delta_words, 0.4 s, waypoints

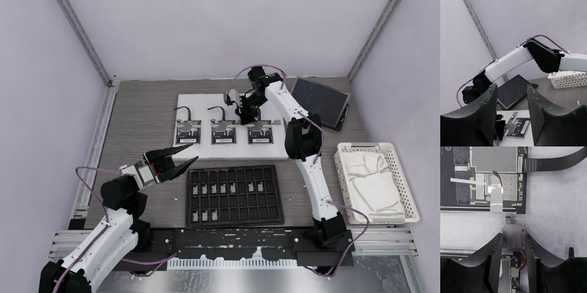R 68 920 653, -61 79 -3, -4 1 100, 24. L -92 613 334, 85 -47 23, 44 39 -81, 33. Camera 963, -2 87 50, 100 2 0

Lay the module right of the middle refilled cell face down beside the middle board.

R up 2 away 1 tipaway 0 close 8 L tipaway 0 close 1
